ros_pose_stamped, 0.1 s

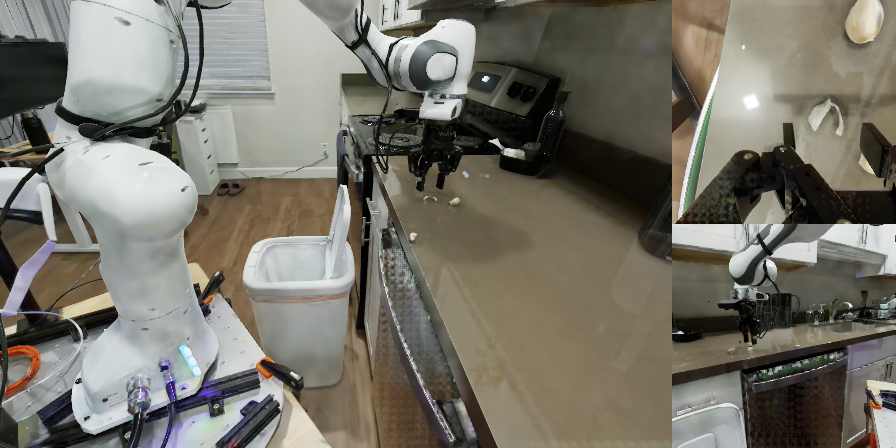R 626 -53 40, -3 0 -100, 93 -36 -3, 52. Camera -27 -492 350, 55 68 -49, 78 -63 0
pose: {position: {x: 0.6259, y: -0.0533, z: 0.0399}, orientation: {x: -0.823, y: -0.567, z: 0.011, w: 0.008}}
gripper: {position: 0.0523}

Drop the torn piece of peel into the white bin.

pose: {position: {x: 0.6307, y: -0.0555, z: 0.0224}, orientation: {x: -0.823, y: -0.568, z: 0.003, w: 0.001}}
gripper: {position: 0.0528}
